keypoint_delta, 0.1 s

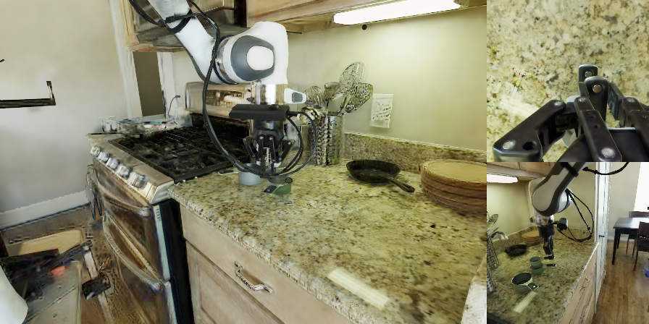R 55 250 672, -2 100 -4, -90 0 44, 25. Camera 341, -1 32 95, 100 4 0

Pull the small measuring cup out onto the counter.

R502500498478501511523501489
